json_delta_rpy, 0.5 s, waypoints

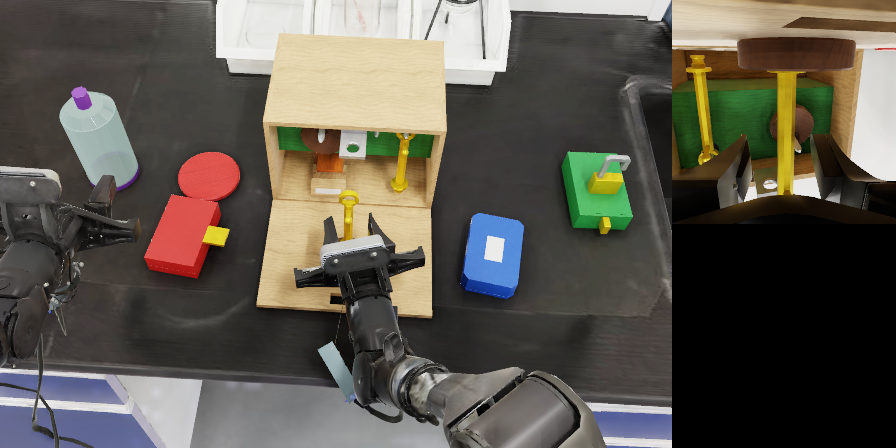R 518 0 84, 97 25 -6, -25 97 -1, 42. L 461 305 218, 96 0 -29, 1 100 1, 42. Camera 17 -17 816, 56 4 -82, 7 -100 0

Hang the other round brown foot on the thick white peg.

{"right": {"position": {"x": 3.7, "y": 1.0, "z": -5.7}, "rotation": {"roll": 0.1, "pitch": 0.7, "yaw": 0.0}, "grip": 0.00}, "left": {"position": {"x": 0.1, "y": 0.0, "z": 0.2}, "rotation": {"roll": 0.3, "pitch": 0.2, "yaw": -0.2}, "grip": 0.47}}
